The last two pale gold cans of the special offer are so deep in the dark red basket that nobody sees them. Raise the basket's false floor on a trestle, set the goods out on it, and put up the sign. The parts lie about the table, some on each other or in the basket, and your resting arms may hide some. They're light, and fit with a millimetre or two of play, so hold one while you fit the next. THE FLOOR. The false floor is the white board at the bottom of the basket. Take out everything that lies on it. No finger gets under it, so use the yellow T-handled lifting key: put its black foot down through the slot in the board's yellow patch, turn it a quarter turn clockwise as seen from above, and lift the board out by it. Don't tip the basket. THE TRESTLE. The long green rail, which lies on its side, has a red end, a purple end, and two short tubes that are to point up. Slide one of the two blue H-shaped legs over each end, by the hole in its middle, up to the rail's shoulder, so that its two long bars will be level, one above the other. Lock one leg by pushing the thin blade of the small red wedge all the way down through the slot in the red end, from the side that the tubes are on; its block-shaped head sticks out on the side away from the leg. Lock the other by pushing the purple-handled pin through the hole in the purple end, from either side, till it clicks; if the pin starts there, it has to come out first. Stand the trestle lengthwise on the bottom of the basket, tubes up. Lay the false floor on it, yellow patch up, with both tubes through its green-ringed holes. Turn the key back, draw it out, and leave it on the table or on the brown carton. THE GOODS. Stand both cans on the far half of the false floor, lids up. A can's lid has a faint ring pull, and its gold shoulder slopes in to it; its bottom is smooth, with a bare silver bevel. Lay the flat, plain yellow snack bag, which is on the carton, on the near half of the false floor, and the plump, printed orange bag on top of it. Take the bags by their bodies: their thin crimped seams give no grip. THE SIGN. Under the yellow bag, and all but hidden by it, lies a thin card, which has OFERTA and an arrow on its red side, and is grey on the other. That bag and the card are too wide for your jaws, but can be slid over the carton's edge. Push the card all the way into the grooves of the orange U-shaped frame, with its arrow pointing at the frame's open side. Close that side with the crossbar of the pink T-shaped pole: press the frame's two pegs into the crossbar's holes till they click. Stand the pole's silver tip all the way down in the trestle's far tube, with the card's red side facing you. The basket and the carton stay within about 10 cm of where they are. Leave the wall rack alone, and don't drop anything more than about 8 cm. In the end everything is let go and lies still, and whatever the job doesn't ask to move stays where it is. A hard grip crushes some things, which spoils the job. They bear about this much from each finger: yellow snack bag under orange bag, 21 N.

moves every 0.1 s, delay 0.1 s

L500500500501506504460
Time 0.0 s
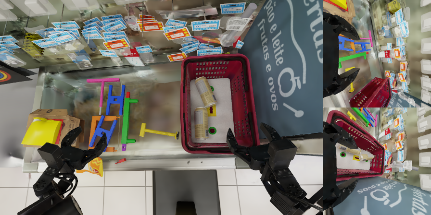C574 R555658273487559580598499517103e590640151 L414657270517558579597503477103e430648150

L501501500501512508460
L500505497500519514460
L501506497501524517469e454478484
L501510497500526519483e452475487
L501513496500525520491
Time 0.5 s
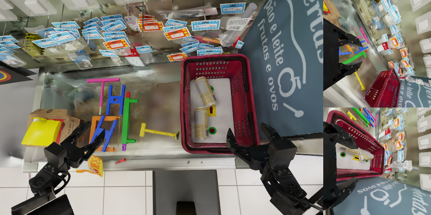C574 R555658273487559580598499517103e590640151 L417657271529560574583523449055e418642146

L506515498500525520500
L510519498499525520500
L515522500498525521500
L517524502498525521500
L521525504497525521500
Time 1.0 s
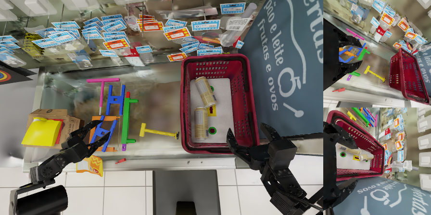C574 R555658273487559580598499517103e590640151 L422665271535573559539545420050e399631149

L521526506497525521500
L523527508497526521500
L522529510497525521500
L520528512497526520500
L517526513497527519500
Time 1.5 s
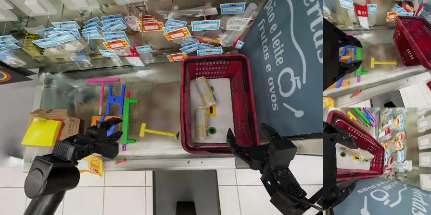C574 R555658273487559580598499517103e590640151 L433681273528588538483543411050e384622168

L511523514498527517500
L508521514499528515500
L501520511500528514500
L498520507501528513500
L491519502501528513500
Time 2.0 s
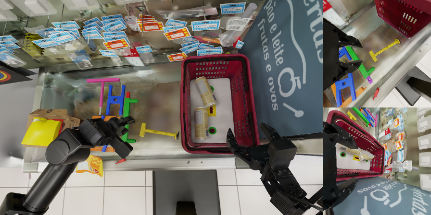C574 R555658273487559580598499517103e590640151 L437695276516596522431527433050e384622189

L487518497502528512500
L480517493503529511500
L474518487502529511500
L471515484502526511500
L472512483503523510500
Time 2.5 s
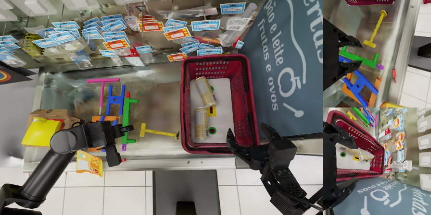C574 R555658273487559580598499517103e590640151 L429705271507598519403511480050e384618195

L481507487502516508500
L489504490501510506500
L497502495500505503500
L498501498
hold
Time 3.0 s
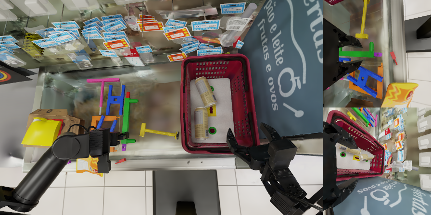C574 R555658273487559580598499517103e590640151 L422708266500598521400500501050e382615194

hold
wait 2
L500512502501501500500
L500524505
L501526502
L502522501
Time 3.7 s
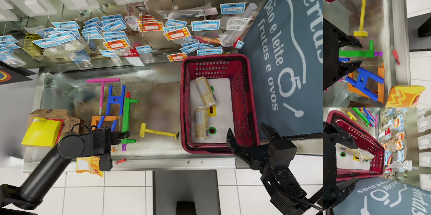C574 R555658273487559580598499517103e590640151 L422714268500598522400500502050e383617195

L501515502
L501511502
L500508503
L500508503
L500505502
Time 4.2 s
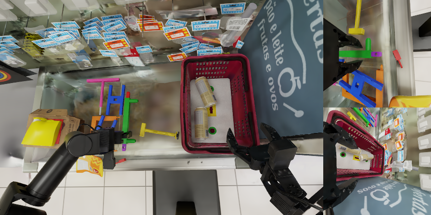C574 R555658273487559580598499517103e590640151 L422720268500598521400500502050e386621196

L501502501
hold
hold
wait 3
L500500500500500500460
L500500500500500500460
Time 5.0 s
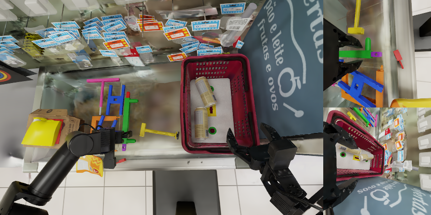C574 R555658273487559580598499517103e590640151 L422721269500598522400500502045e387621197

L500500500500500500460
L498501499500500500472
L498501499500500500472
L498501499500500500472
L498501499
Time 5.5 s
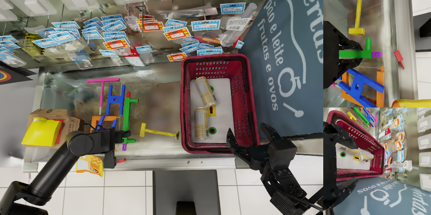C574 R555658273487559580598499517103e590640151 L423721269501598522400501502029e386621197

L498501499
L498501499
L498501499
L498501499
L498501499
L498501499
L498501499
L498501499
L498501499
L498501499
L498501499
L498501499
R500500500500500500460 L498486499
R500500500500500500460 L498472499
R500500500500500500460 L502456501496497492490
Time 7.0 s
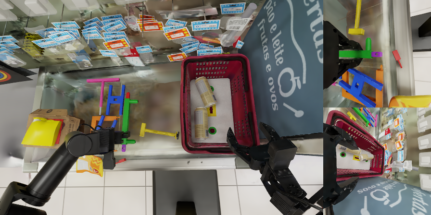C574 R555658273487559580598499517091e590640151 L422718268501598521400500502029e385620196

R500500500500500500467e511494500 L504448501493493484490
R500500500500500500483e513493500 L506444504491488480490
R502502499500500499491 L511446500488486479490
L517451498487484480490
R498500500 L519453498486484482490
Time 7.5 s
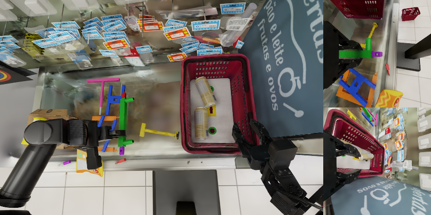C574 R556658273487559580599498517051e593639151 L430694265531595505407531482029e381612197

L524456493484483483490
Re511494502 L528457492482482484490
Re512494502 L530460489480482484490
R501502499 L531463488479482485490
L532467487478482486490
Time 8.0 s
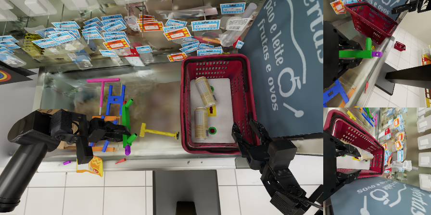C574 R555658273487558580599499517051e596637151 L444671261560579492433545441029e378607195

L532470487477482487490
L532474488476483487490
Re510495502 L531476489476484487490
Re511494502 L531479489476485487490
L530480489475485487490
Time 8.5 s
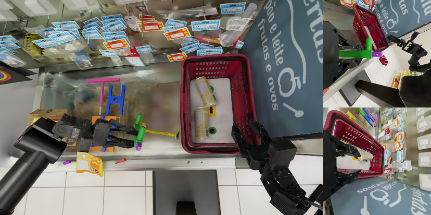C574 R555658273487558580599499517051e597636150 L461657257582556486468524408029e375604191

R493499496499497507500 L529483490474486486490
R486498493499493514500 L528486491474487486490
R482496481503491520500e506469457 L528489491474487486490
R475497469505489524500e500457441 L529490490473489486490
R472504450501486524500 L527493490473490485490
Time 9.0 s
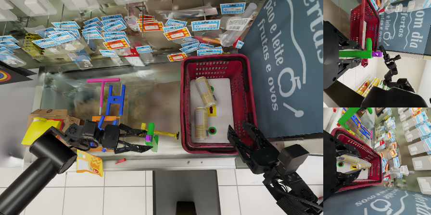C574 R546654268463549579593521531051e599629141 L476650253596526490495482402029e376606188

R473504443498484524500 L527494490473490484490
R476502441492484523500 L525498489472492484490
R479500442487484522500 L525499489472493484490
R480496452483485520500 L524501491472493483490
R480496460479486518500 L523503490471494483490
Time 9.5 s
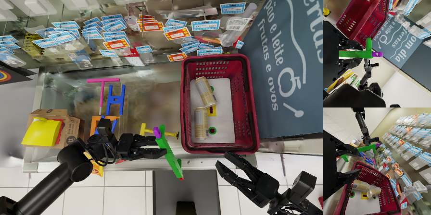C574 R531653239423531556561562549051e599611124 L488647250600494501497438421029e380615184

R479493475480487516500 L521506490471494483490
R479493487480489515500 L519506491472495482490
R476496501486492512500 L516507492474496484490
R473500509491495509500 L513506493476497485490
R476502510496497505500 L507503496483498490490
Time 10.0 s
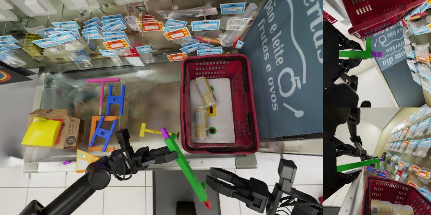C574 R519650229407522530532589532051e611613136 L497650246593469519479412458029e387627179

R481503509 L504501497489499493490
R490502507 L501499501495499497490
R497500504
R501501503 L500498501
R502501503 L500497501
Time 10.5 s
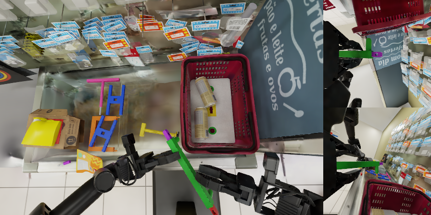C574 R512651231406520527528591531051e611618143 L499652245590465525473409470029e390630176

R502501503 L500497501
R501501503
hold
hold
hold
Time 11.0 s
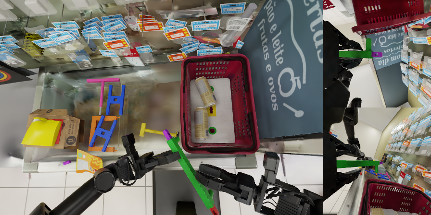C574 R512651231406520528529591531051e611619143 L499651245590464525472409470029e390630176

hold
R490503502
R479507504
R477505505
R480503506
R486502505
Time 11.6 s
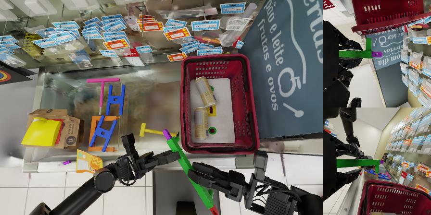C574 R505654233406521528529591530051e609623146 L499651245590464525472409470029e390630176

R490500503
R492501503
R492501503
R495501502
R498500501
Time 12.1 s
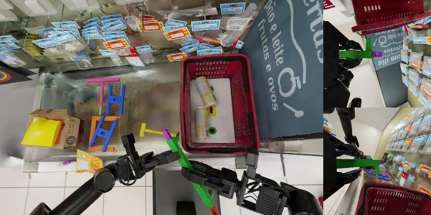C574 R501654234406520528529591530051e607627148 L499651245590464525472409470029e390630176

hold
hold
hold
R499500500500500500460
R500500500500500500460
R500500500500500500460
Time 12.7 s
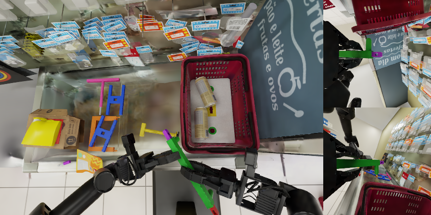C574 R500654234406520528529591530035e606628148 L499651245590464525472409470029e390630176

R500499500500500500472
R500500500500500500472
R500500500500500500472
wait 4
L500501500500500500520
L500500500500500500520
L500500500500500500517
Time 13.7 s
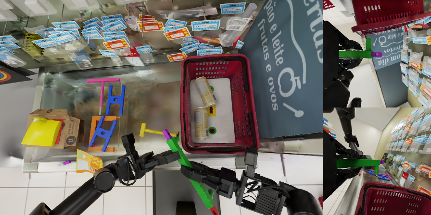C574 R500654234406520528529591530029e606628148 L499651245590464525472409470035e390630176

L500500500500500500507
hold
hold
hold
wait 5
L487506497500500500522
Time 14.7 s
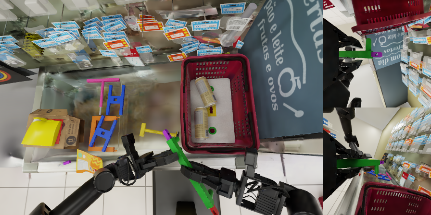C574 R500654234406520528529591530029e606628148 L499651245590464525472409470047e389629176

L474511493500500500522
L464519492503503506516
L460521491506507510506
L465520502512511517500
L473518511517514522500
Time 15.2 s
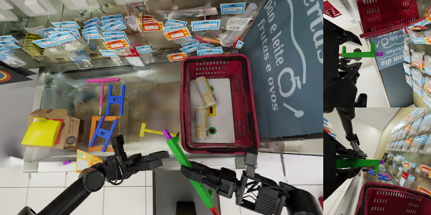C574 R500654234406520528529591530029e606628148 L485658241595471516478408467068e384624177

L476514521521515522500
L477515523521515522500
L477516525520514522500
L476517524520513522500
L476519523520513522500
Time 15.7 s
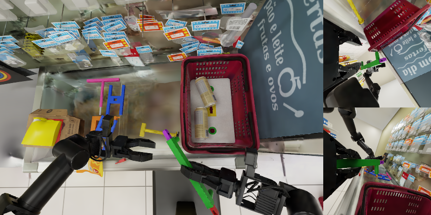C574 R500654234406520528529591530029e606628148 L473670247598513486502420441068e381617189

L475520521520514522500
L472520520519514522500
L472520519519514522500
L469522517518514523500
L466523515517514524500
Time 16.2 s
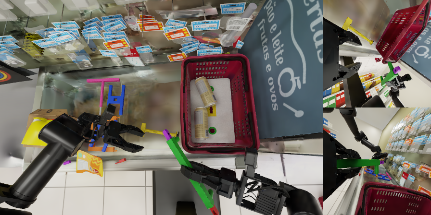C574 R500654234406520528529591530029e606628148 L457683256577559475513448416068e381613197

L461523513517514524500
L459523512516514524500
L454523510515514525500
L452523508514515525500
L447521507512515525500
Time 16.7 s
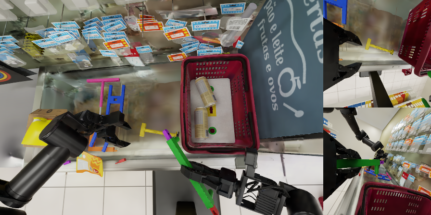C574 R500654234406520528529591530029e606628148 L435696262535592483506480402068e380609199

L445519506511516525500
L443514507511517525500
L442511506510517524500
L451505505509516522500
L459502504509514520500
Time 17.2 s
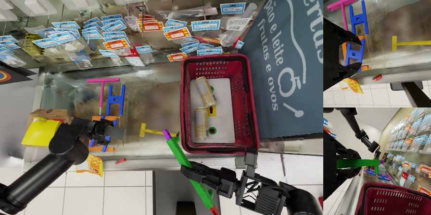C574 R500654234406520528529591530029e606628148 L406704266487599500481498402068e378606197

L478501500506511514500
L490502497503507509500
L497501497502503504500
L499501497
L499501498
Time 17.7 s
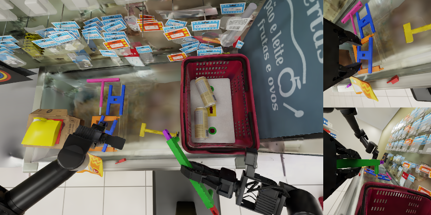C574 R500654234406520528529591530029e606628148 L397704267469594512467501405068e377605195

L499500499
hold
L493511500
L488523500500501501500
L490526498
L494523498
